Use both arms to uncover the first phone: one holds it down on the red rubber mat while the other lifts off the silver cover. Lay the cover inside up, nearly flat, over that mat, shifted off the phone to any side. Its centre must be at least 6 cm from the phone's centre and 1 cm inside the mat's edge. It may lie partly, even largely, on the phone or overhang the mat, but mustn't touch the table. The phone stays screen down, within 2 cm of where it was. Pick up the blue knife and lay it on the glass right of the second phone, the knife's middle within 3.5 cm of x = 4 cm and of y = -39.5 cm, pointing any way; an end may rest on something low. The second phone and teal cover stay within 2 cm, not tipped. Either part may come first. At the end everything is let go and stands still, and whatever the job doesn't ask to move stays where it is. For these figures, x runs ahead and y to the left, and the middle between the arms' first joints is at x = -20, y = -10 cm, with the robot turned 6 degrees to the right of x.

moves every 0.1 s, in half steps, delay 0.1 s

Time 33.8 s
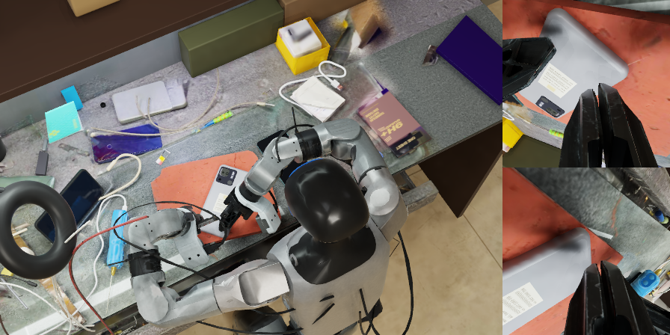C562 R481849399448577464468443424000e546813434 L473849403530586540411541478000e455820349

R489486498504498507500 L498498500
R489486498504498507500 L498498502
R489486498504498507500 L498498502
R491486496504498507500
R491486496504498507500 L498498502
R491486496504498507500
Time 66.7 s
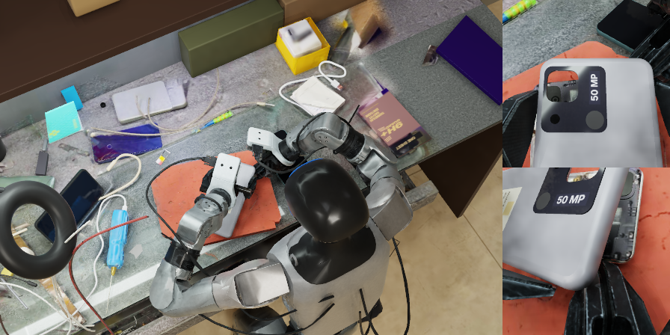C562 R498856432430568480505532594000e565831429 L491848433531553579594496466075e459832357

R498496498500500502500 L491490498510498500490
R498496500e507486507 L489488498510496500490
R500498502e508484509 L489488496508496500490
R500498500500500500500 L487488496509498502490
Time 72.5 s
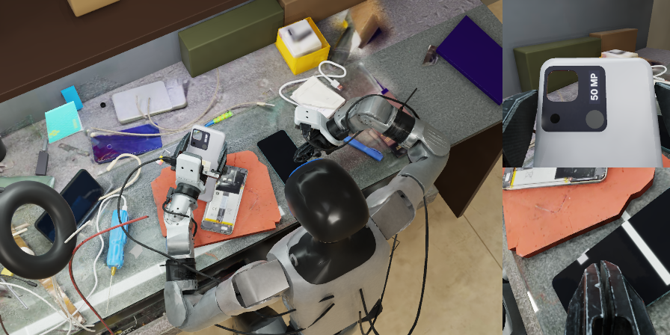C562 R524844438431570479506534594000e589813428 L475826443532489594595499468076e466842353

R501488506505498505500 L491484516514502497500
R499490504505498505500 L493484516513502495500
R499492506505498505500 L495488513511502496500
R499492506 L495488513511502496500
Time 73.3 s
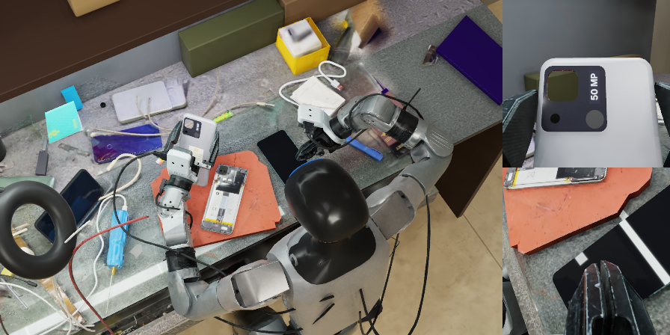C562 R525844438431569479506534594000e590813427 L471822447531474592595499468076e468844359

R497490505 L502496510507502496500
R497492505 L504496511508502498500
R497492505 L504496511508502498500
R497490505 L504496511508502498500
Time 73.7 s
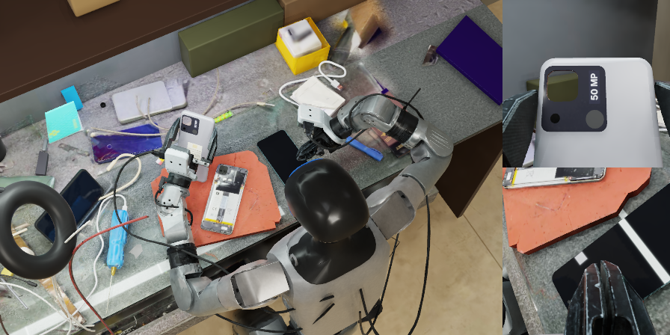C562 R525844438431569480506534594000e590813427 L470821449530469590595499468076e470845362

R497490505 L504498511508502498500
R497490505 L507498513508504498500
R497490505 L507496513508504498500
R497490505503500505500 L507496513508504498500
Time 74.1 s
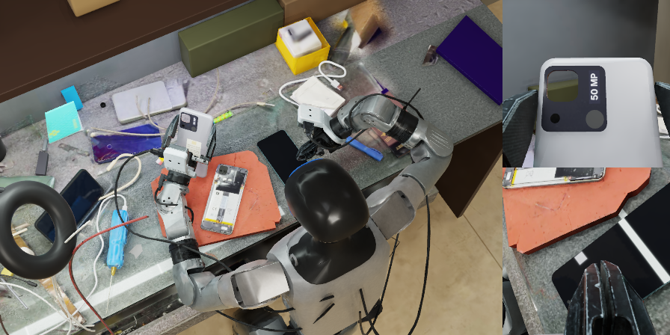C562 R525844438431569480506534594000e590813427 L469821451529465589595499468076e471845365

R497490505503498505500 L507496513508502498500
R497490505503498505500 L506496511508502498500
R497492505 L509496506506502499500
R498492509 L509496504
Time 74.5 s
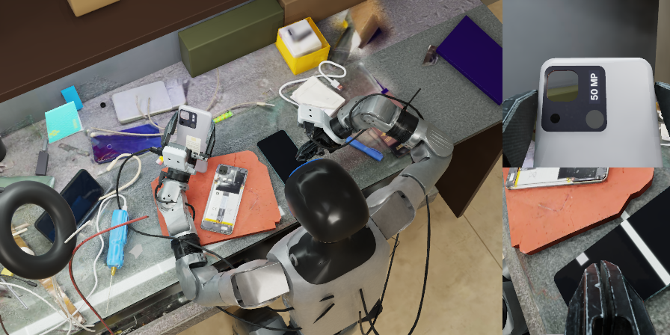C562 R525843438431569479505534594000e590813427 L469821452528461588595498469076e472845368

R498494509 L511494504
R499494506 L511496504
R499494506 L511494502
R497492507 L511494502
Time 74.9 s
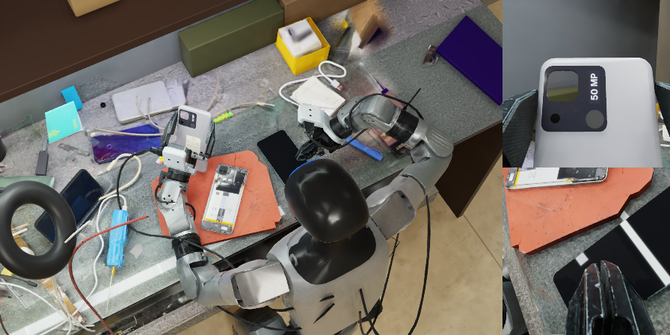C562 R525843438430569479505534594000e590813427 L469821453528460587595498469076e473845368

R497492507 L513494502
R499492506 L511494502
R499494506 L511494502
R499494506 L511494502
R499494506 L511494502
R497494507 L511494502
R499494506 L511496502
R499494506 L509496502
R499494506 L506496501
R497492507 L504496501
R497494507 L504498501
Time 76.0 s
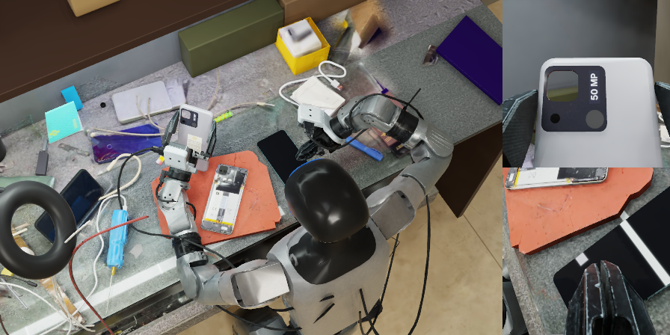C562 R524843438430569479505534594000e590813427 L469821453529460587595499468076e473845368

R499494506 L504498499
R499494506 L504498499
R499494506 L504498499
R499494506
R499494506
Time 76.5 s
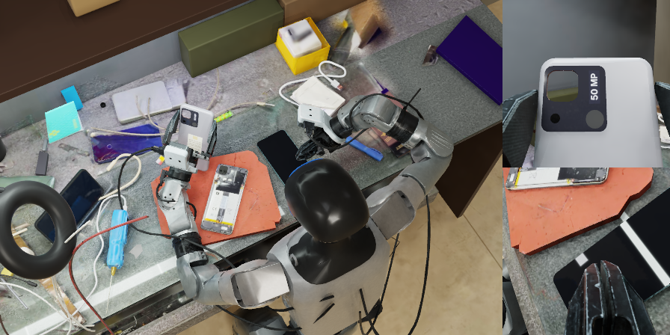C562 R524843438430568479505534594000e590813427 L470820453529460587595499468076e473845368

R499494506
R499494506
R499494506
R499494506
R499496504
R498496502
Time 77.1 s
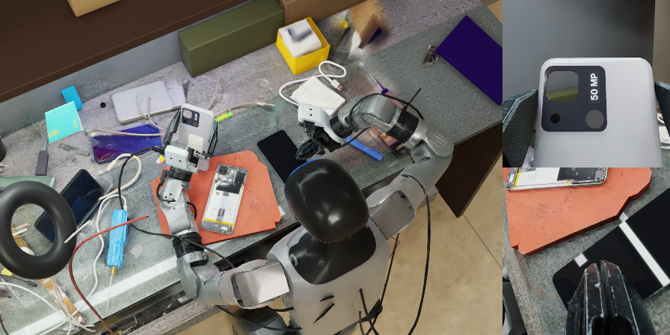C562 R524843438430568479504533594000e590812427 L470820453530460587594499467076e473845368

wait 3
L500504500
L500508500
L498510500
L498512502
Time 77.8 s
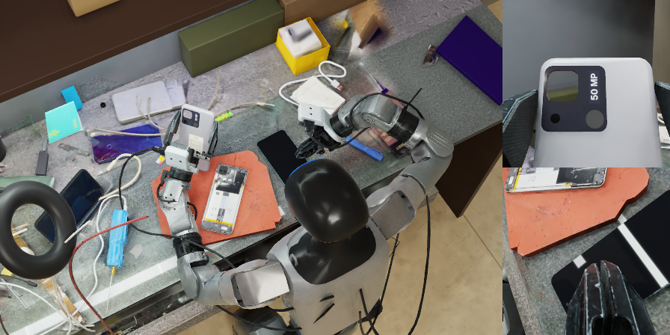C562 R524842439429568480505532594000e590812427 L470821453530460587594499467076e473846368

L498514502
L498514500
L498512500
L498512500
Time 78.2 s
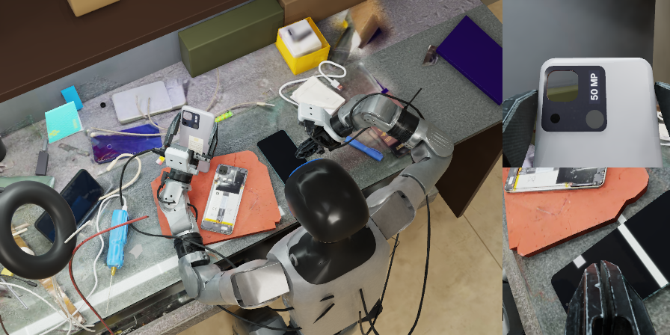C562 R524842439429568480505532595000e590812427 L470822453530459586594499467076e474846369

L498514500
L500500500500500500500
hold
hold
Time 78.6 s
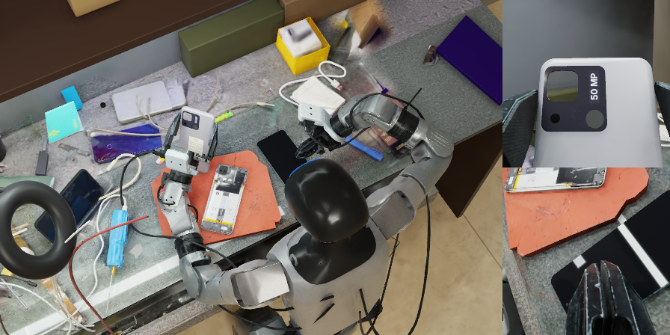C562 R524842439429568480505532595000e590812427 L470823452530458586594499467076e474846369

hold
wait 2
L497504496
L496508493
L493506483
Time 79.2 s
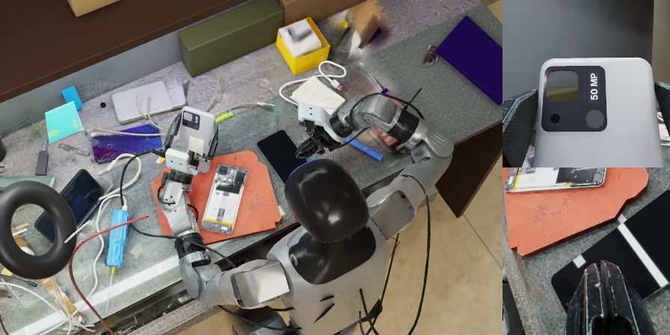C562 R524842439429568480505532594000e590812427 L470823452530458586594499467076e474846368

L489508474
L486506470
L486506472
L489506474
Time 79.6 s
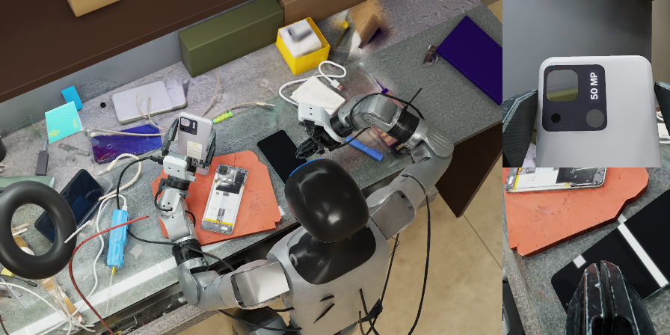C562 R524842439429568480505532594000e590812427 L469822448530457585595502467076e473847365

L489508476
L489508478
L490508480
L490508482
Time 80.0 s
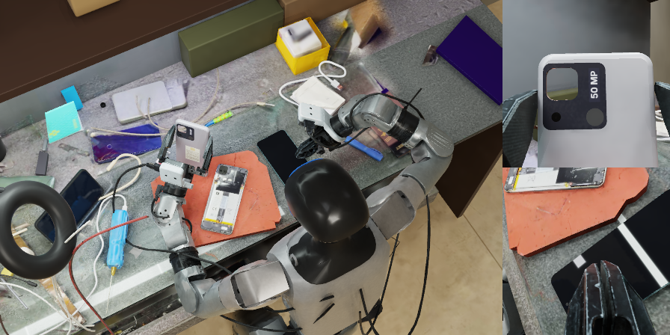C562 R524842439429568480505532594000e590812427 L467821444530458585595501467076e472847361

L491508484
L492508489
L492508489
L492510489
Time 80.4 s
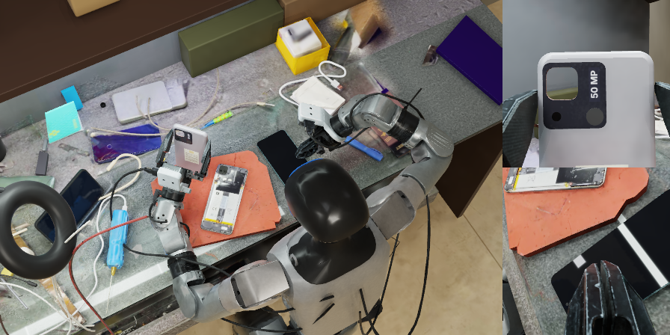C562 R524842439429568480505532594000e590812427 L467821441530458585594501467076e472847358

L491510487
L491510487
L491510487
L491510487
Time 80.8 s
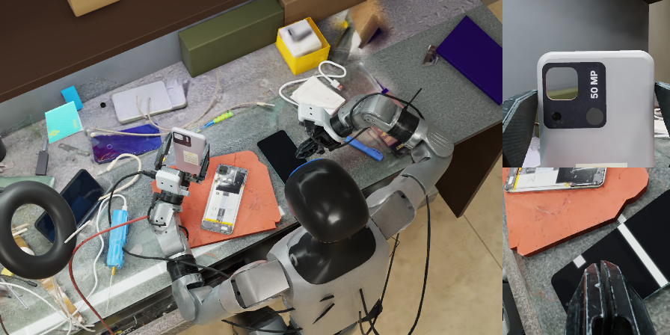C562 R524842439429568480505532594000e590812427 L466821439530458585594501467076e472847357

L491510487
L491510487
L491508487
L491510487
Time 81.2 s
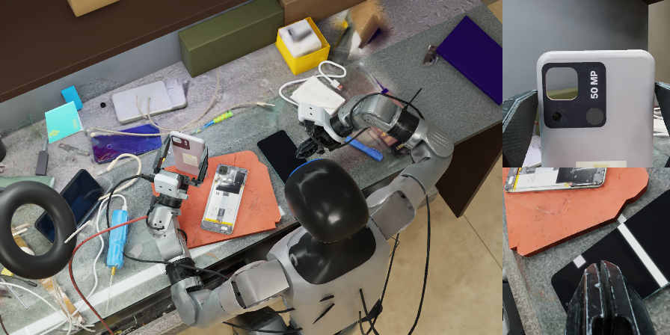C562 R524842439429568480505532594000e590812427 L465821438530458585594501467076e471847355

L491510487
L490508490
L492508491
L493508495
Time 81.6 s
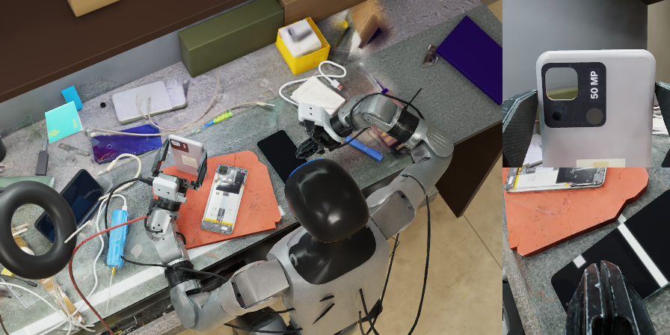C562 R524842439429568480505532594000e590812427 L465821436530458585594501467076e471846354

L493508497
L493508497
L493508497
L493508497
L494508499
L494508499
L496508499
L496508499
L496508499
L496508499
L496508499
L496508499
L496508499
L496508499
L496508499
L496508499
L496506501
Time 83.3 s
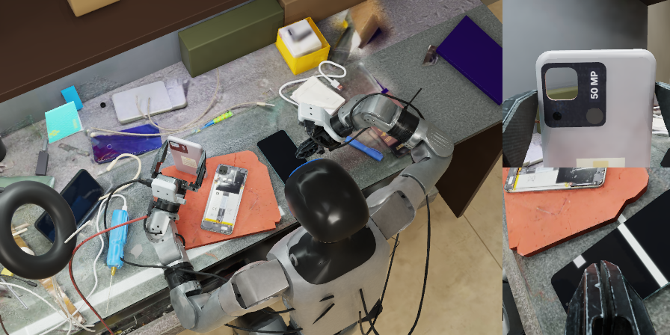C562 R524842439429568480505532594000e590812427 L464821435530458585594500467076e471846353

L498506500
L498506502
L498506502
L498506502
L498506502
L498506502
L498506502
L494508491494500501500
L490510480488500502500
L488512472484502503500
L492510479486502503500
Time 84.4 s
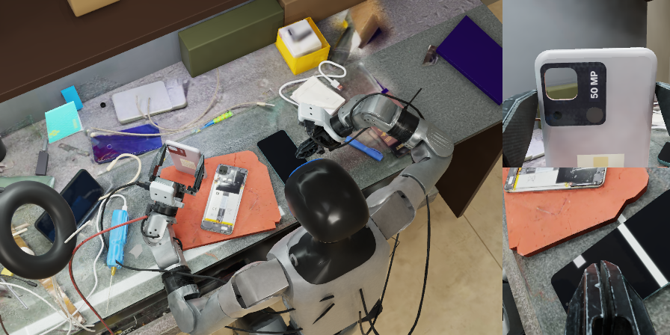C562 R524842439429568480505532594000e590812427 L463822433531461587594501467076e470845350

L494510479486500503500
L493512475484500503500
L490514471482500504500
L492512479486500503500
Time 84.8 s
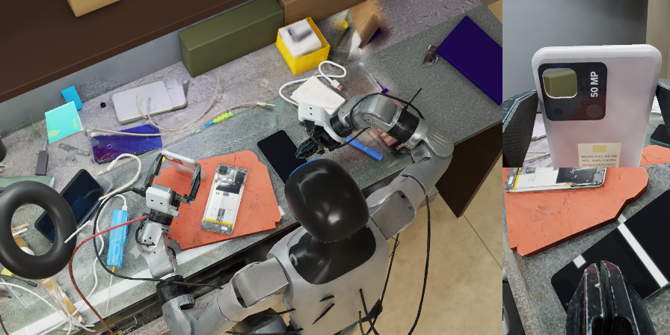C562 R524842439429568480505532594000e590812427 L462824428532469590594501467076e468842344

L492512479484500503500
L491514477483500505500
L491516475481500506500
L491516477483500505500
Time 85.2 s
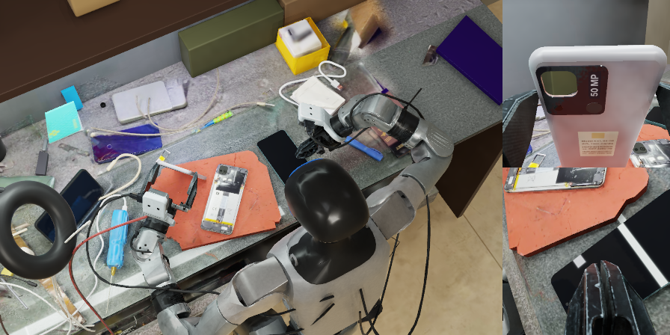C562 R524842439429568480505532594000e590812427 L460826424533479592594500467076e467839339

L494516479482500504500
L495514483484500503500
L495514485487500505500
L495512487487500505500
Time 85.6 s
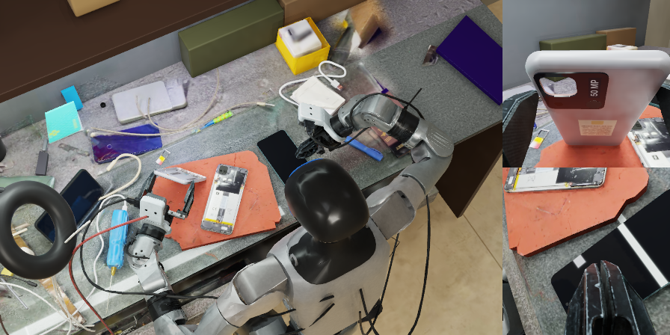C562 R524842439429568480505532594000e590812427 L459828421533489594594499467076e466835335

L495512487489500504500
L497512486488500502500
L498508488492500502500
L498508490493500504500
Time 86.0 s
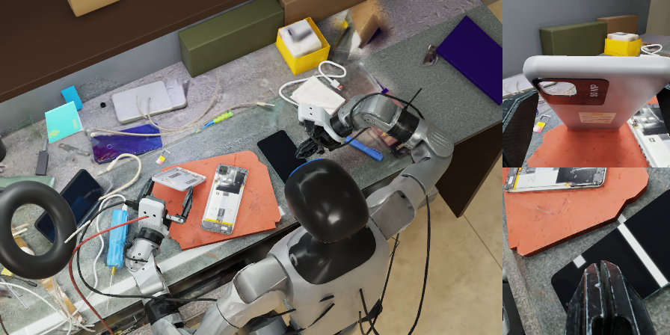C562 R524842439429568480505532594000e590812427 L458831418533495594595499467076e466833333

L498506492493502504500
L498508492493502504500
L498508492493500504500
L498508490492500502500
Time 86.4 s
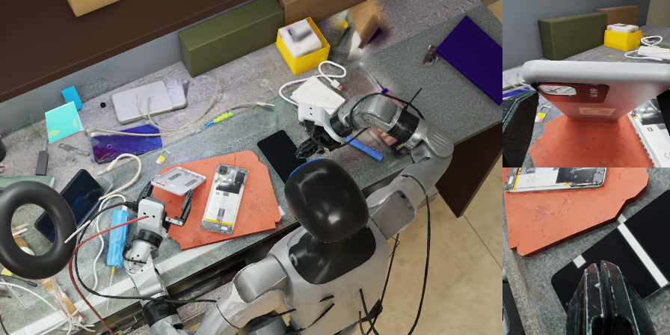C562 R524842439429568480505532594000e590812427 L457832417533500594594499467076e466831331

L498508490493500504500
L498508492493500504500
L498508492493500504500
L498508492493502504500
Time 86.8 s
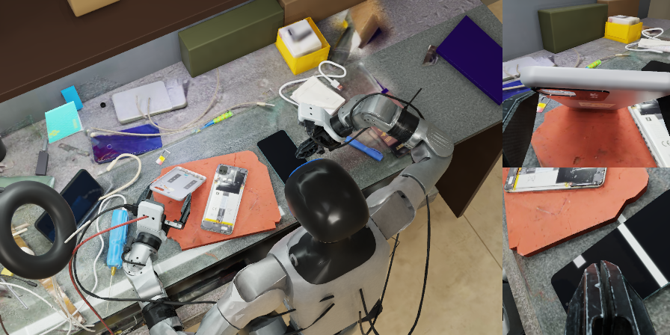C562 R524842439429568480505532594000e590812427 L457834416533504594595499468076e466830330

L498508492493502504500
L498506492495500503500
L497502495
L498496498
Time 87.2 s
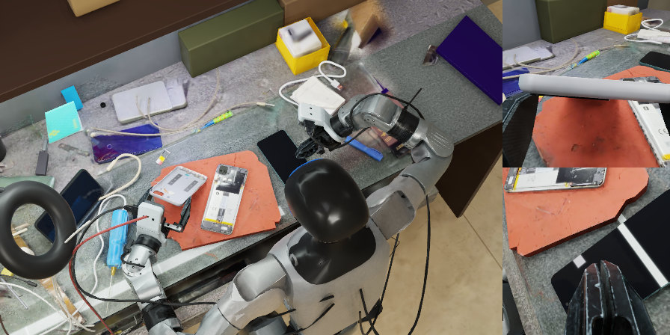C562 R524842439429568480505532594000e590812427 L457836414533509594594497467076e466829329

L500492500
L500490500
L500490500
L498490500
L498490500
L498490500
L498490500
L498490500
L498490500
